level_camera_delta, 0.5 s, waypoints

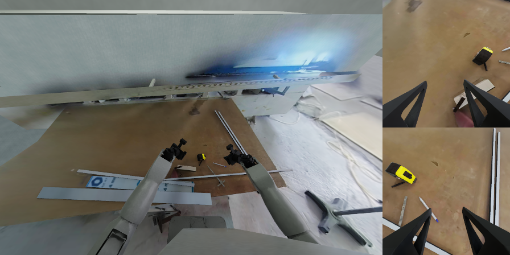R 295 791 390, -27 77 58, 84 -10 53, 65. L -80 756 417, 28 77 57, 78 16 -60, 77. Base. Camera 912, 0 76 65, 100 0 0

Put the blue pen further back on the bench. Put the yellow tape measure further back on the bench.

R472546469481442492478 L592528491478556512496 B500500500
